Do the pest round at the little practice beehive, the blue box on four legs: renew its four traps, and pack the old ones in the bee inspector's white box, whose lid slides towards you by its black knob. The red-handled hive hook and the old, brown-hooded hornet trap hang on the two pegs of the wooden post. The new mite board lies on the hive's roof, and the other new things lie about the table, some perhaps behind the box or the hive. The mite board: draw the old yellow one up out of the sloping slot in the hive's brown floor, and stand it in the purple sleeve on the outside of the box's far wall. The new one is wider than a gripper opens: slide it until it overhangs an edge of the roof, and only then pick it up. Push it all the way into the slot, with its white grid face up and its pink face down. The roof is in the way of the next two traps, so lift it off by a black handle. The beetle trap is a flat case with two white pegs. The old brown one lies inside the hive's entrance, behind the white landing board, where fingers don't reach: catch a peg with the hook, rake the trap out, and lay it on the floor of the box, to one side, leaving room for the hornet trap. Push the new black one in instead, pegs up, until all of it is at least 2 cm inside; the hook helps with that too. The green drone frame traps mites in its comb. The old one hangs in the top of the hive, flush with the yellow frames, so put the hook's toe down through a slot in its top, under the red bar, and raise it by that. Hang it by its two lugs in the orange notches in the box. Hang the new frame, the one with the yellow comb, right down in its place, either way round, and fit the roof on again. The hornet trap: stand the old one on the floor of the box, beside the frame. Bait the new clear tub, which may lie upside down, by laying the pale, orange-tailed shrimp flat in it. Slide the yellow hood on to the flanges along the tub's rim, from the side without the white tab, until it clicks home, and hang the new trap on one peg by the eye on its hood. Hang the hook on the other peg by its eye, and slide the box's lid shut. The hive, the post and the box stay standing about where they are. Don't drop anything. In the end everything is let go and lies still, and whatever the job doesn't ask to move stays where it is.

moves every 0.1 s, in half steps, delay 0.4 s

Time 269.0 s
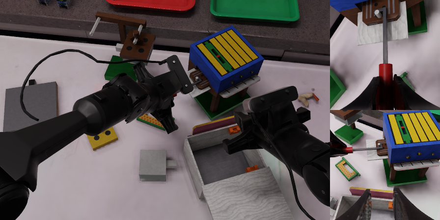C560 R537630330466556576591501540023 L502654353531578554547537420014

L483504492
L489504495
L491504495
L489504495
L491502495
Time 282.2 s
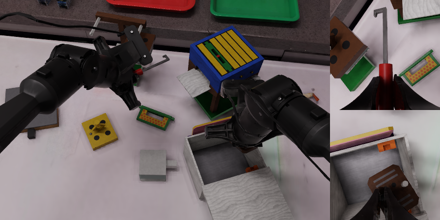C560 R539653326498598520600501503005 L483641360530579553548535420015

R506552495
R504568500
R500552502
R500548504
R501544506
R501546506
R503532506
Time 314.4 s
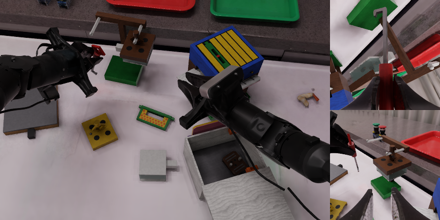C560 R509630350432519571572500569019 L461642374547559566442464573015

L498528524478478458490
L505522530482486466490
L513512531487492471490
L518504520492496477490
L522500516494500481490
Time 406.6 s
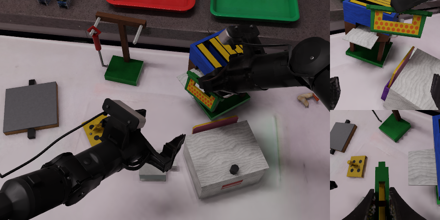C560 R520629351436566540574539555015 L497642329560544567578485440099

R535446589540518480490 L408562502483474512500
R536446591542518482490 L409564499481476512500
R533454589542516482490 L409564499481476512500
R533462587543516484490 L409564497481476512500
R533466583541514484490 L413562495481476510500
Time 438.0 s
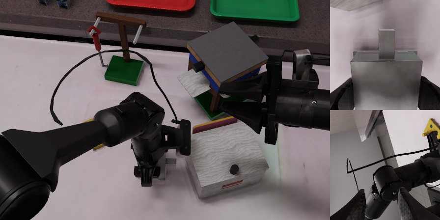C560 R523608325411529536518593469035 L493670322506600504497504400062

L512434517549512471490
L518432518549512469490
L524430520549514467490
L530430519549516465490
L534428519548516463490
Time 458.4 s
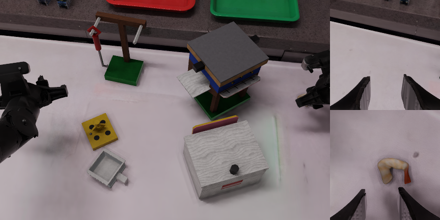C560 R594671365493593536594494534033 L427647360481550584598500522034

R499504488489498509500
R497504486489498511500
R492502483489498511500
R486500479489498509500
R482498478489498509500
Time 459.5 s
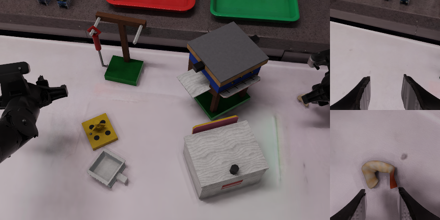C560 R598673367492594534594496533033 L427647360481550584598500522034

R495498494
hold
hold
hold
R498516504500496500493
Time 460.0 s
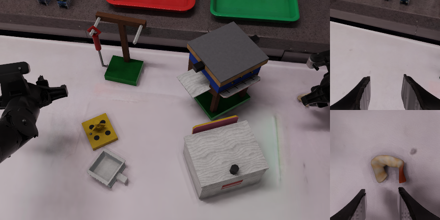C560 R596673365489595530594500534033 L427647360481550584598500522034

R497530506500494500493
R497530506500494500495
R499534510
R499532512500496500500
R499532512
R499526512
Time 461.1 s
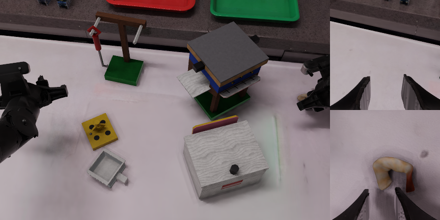C560 R595680366487595528592502538026 L427647360481550584598500522034

R499512510
R499508508
R499504508
R499504508
R499504506
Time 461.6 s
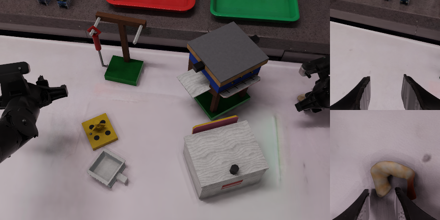C560 R595682367486595528592502539026 L427647360481550584598500521034

R499504506
R498504504
R498502504
hold
hold
hold
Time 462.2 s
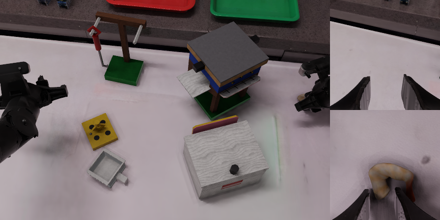C560 R595683367487595529592501539026 L427647360481550584598500521034

R500500500502500500474
R500500500500500500474
R500500498500500500484
R500500496500500500484
R500500496500500500484
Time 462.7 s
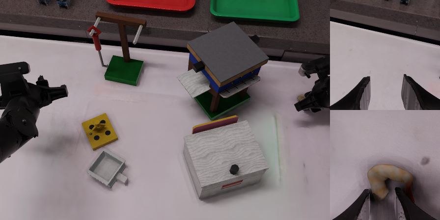C560 R596683368487595530592501539017 L427647360481550584598500521034

R500480496
R498460496
R498442496
R500430498
R502444500
R502466498
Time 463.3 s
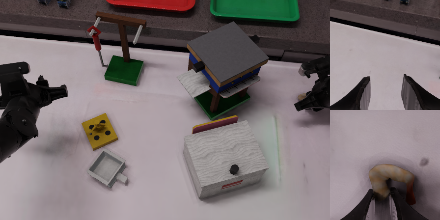C560 R595682368487595530592501539017 L427647360481550584598500521034

R504482498
R504488498
R504488498
R504490498
R502490500
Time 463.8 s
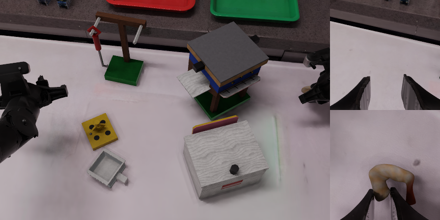C560 R595675368486594530592501539017 L427647360481550584598500521034

R502492500
R500496500
hold
hold
hold
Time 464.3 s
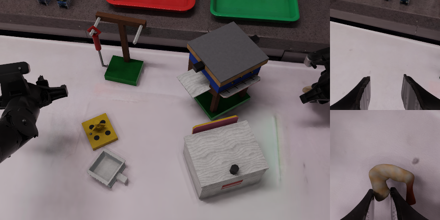C560 R595673368487594530592501539017 L427647360481550584598500521034

R485490491498502500490
R470480483496506502490
R449472471495510507490
R434472463493512509490
R434478461493512509490
R431478459491512509490
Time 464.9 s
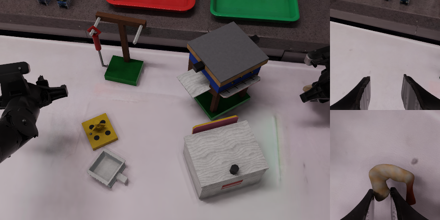C560 R594671367487594531593500538017 L427647360481550584598500521034

R431480459491514509490
R427480457489514509490
R451492469492510505490
R450492467490510505490
R444492464491512507490
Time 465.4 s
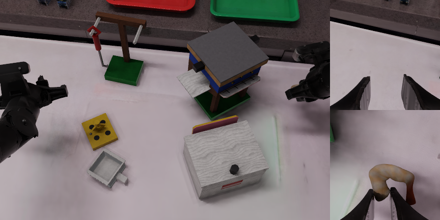C560 R580663361485594529595506530017 L427647360481550584598500521034

R435488456489516509490
R451496469491512507490
R450496467490512505490
R444496464491512507490
R433492459489516507490
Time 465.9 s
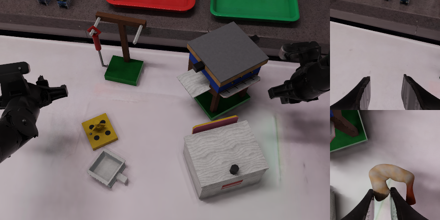C560 R568657355483595527597511522017 L427647360481550584598500521034

R449500469490512505490
R449502469490512505490
R444502466491512507490
R434500461489516507490
R451506471490512505490
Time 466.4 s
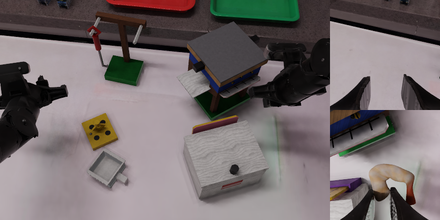C560 R555651349480595526598517513017 L427647360481550584598500521034

R449508471490512505490
R442508468490512505490
R432506463489516507490
R447510471490512505490
R447512473490514505490
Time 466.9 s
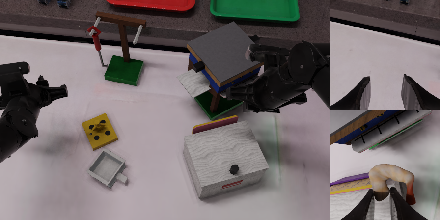C560 R544647343478594525597522504017 L427647360481550584598500521034

R441516472490514503490
R428514469488518505490
R445516476492512503490
R446516479492512505490
R438516482494512505490
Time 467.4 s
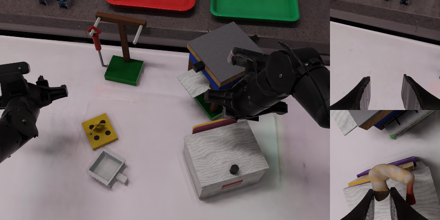C560 R531645337475594524596527494017 L427647360481550584598500521034

R426518480495516507490
R440518488496512504490
R439524494496514504490
R431528495496514504490
R419532494495516507490
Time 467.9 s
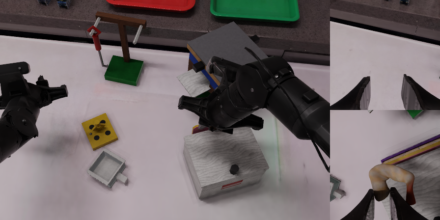C560 R518644330473594521594530484017 L427647360481550584598500521034

R438530498496512504490
R438534500498512504490
R432536499498512504490
R419538498499514506490
R438534500498510504490
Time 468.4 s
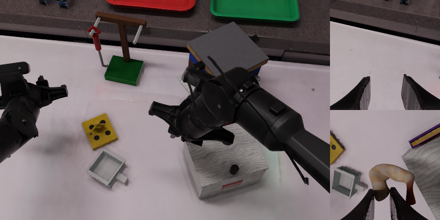C560 R504645325471593520590534474017 L427647360481550584598500521034

R436534503499510506490
R430538503501512506490
R418542502501514508490
R438534504500510504490
R436536507501508506490
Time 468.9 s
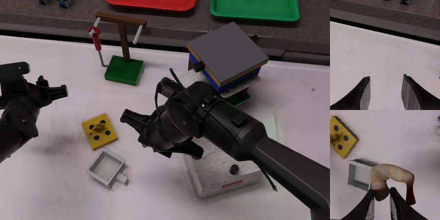C560 R491649322469593520587536466017 L427647360481550584598500521034

R430538507501510506490
R420542508501512508490
R440536506502508504490
R449536509502506504490
R453536513504504504490
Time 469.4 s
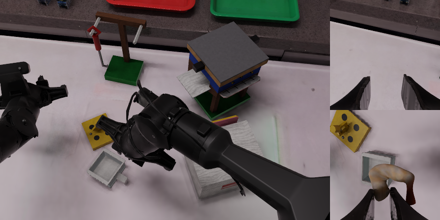C560 R478654320466592520582539458017 L427647360481550584598500521034

R453538515505506506490
R459536514504504504490
R465530514504502504490
R475526515506500503490
R486524516506500501490
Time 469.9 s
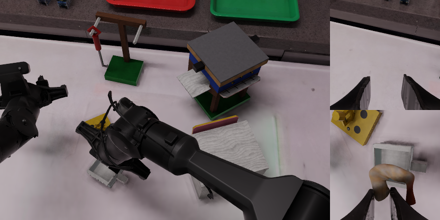C560 R468660319466592520578540452017 L427647360481550584598500521034

R490524515506500501490
R491526513506500501490
R491526513508498501490
R493528513506498501490
R497526510506498499490
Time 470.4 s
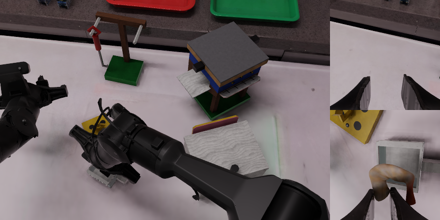C560 R464665319465592520577540450017 L427647360481550584598500521034

R499522510
R499518510
R497514510
R499514510
R499512508
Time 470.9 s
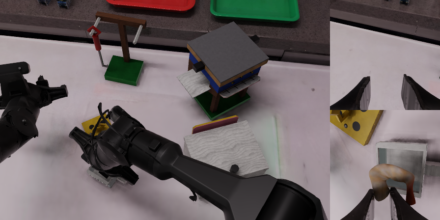C560 R463667320465591521576541450017 L427647360481550584598500521034

R500508504
hold
hold
hold
hold
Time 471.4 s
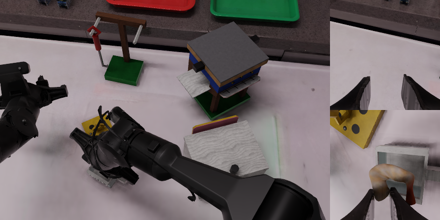C560 R463669321465591522576542451017 L427647360481550584598500521034

R500510500
R500520500
R500528500
R500532500
R500524500
R500520500
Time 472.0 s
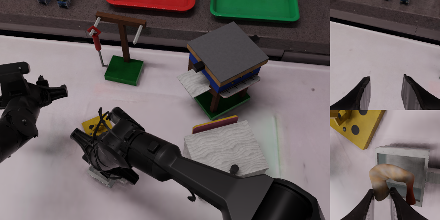C560 R463670321465591523576542451017 L427647360481550584598500521034

R500518500500498500490
R500518500
R500516500
R498516500
R498516500
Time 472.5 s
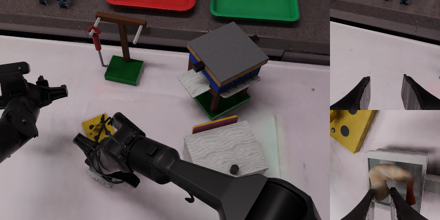C560 R463675321465591523577542451017 L427647360481550584598500521034

R498516502
R498512500
R498508500
hold
hold
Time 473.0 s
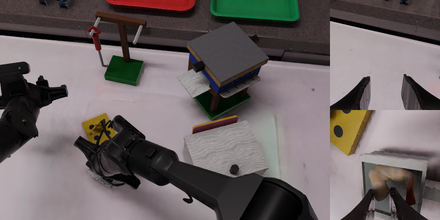C560 R463678321465591523577542452017 L427647360481550584598500521034

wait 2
R500500500500500502514
R500500500500500502505
hold
R498496498
R498496498
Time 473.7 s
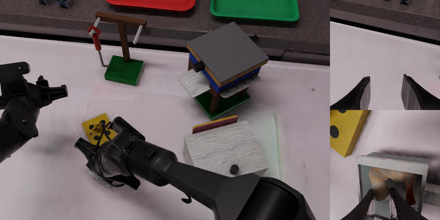C560 R463679321465591523577542453018 L427647360481550584598500521034

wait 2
R502476500
R502454498498502500500
R508432497500498498500
R512416495504494498500
R523442492514482497500
R535474488522472496500
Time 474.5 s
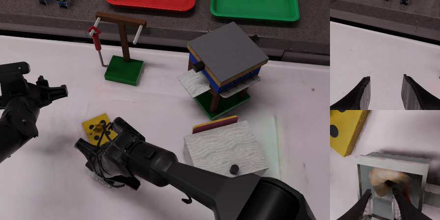C560 R463679321465591522578542453022 L427647360481550584598500521034

R541504490527464493500
R539514492531460493500
R532512497534458495500
R526506499536458496500
R522506502536458498500
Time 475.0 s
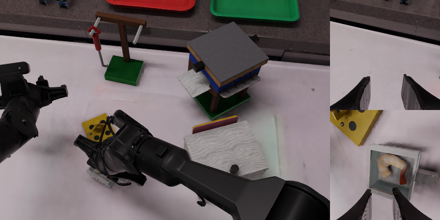C560 R468670318463590524583543465022 L427647360481550584598500521034

R520506502538460498500
R517506504538460498500
R515504505538460498500
R512502503538460500500 L517512490
R510500503538462500500 L534522480
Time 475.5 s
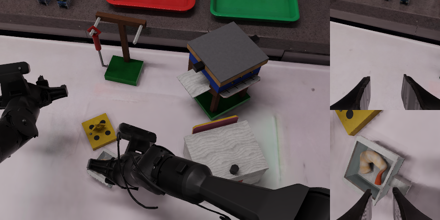C560 R474673315457585531589545499022 L427647360481550584598500521034

R509498505536466500500 L551536467
R505496506532470501500 L558544458
R503494506530474501500 L560548456
R501494508520482502500 L539538468
R501496506520482502500 L539540468
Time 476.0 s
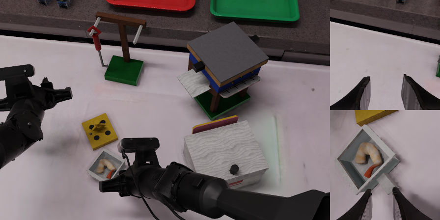C560 R478674313449578537586540532022 L432649358482550585598500520034

R501496506522482502500 L548542463496498500500
R502498504526478501500 L558550456
R501496506522482502500 L540542464
R501496506520484502500 L541542466
R501496506520484502500 L544542463
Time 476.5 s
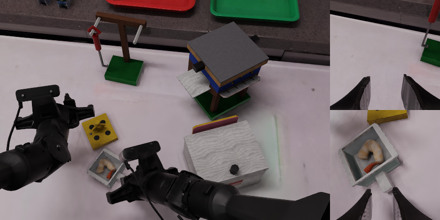C560 R479674312444573539580534550022 L444655351482549585598500520034

R502496504524482502500 L548544461
R500496504520484502500 L537538466
R500496504523484504500 L527532471
R500496504523484504500 L522528476
R502498504523482504500 L518524480
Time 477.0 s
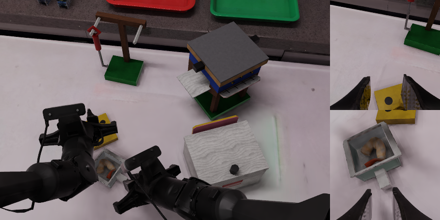C560 R480674311440569541573526564022 L455661344483549585598500520034

R500496504520484502500 L516520484
R498494504514490503500 L509514491
R500496502518486502500 L504510496
R504498500523484504500 L498506496
R506500499526482503500 L496506498
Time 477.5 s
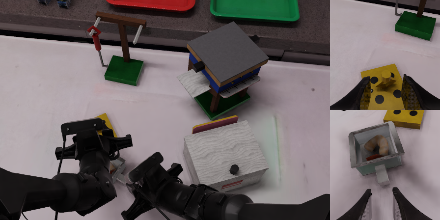C560 R482675310436565542565517574022 L461666340482550585598500521034

R506500499526482501500 L496506498
R506500499524482502500 L496506498
R502500502516488502500 L496504498
R498498504511494505500 L498504498
R494498505505498506500
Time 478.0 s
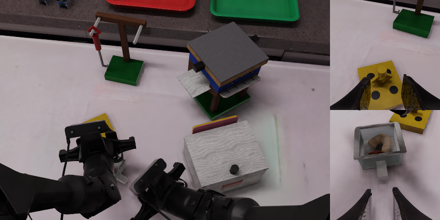C560 R484675309432560543557506582022 L462666339482550585598500521034

R494500505503498506500
R495500507
R495500507
R496502504
R496506502
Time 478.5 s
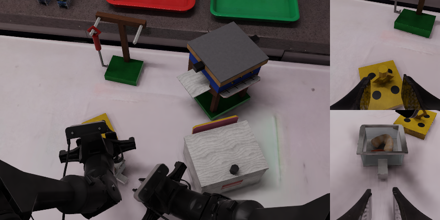C560 R485675309431558543553500585022 L462667339481550585598501522034

R498506500
hold
hold
hold
hold
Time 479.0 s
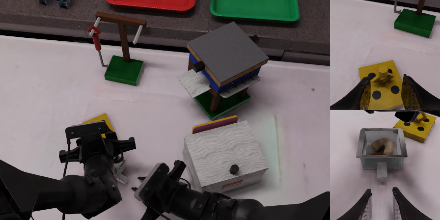C560 R484675309429556543552501585022 L462667339481550585598501522034

R498500500500500500515 L495508513
R498498500502500500515 L490516523
R500498502502500500508 L492514523
R500498502 L495512527502500498500
L499508526
L501508528
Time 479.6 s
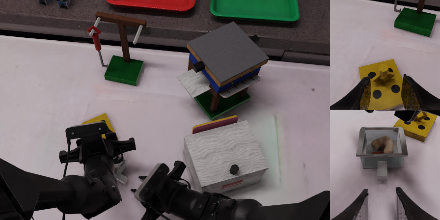C560 R484675309429556543552501585035 L461668340480550584598502522034

L503504528
L504500522
L504500520
L504502520
L504502522
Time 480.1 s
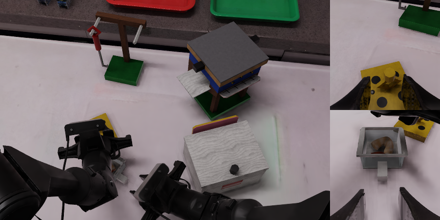C560 R484675309429556543552500586036 L459672344480550584598503522034

L504500522
L506498517
L505496514
L505494510
L505492510
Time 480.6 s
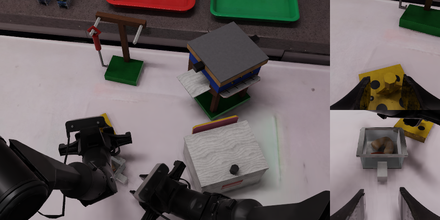C560 R484675309429556543552500585036 L459673346480550584598503521034

L505492510
L505492510
L505494508
L502494504
L502496502
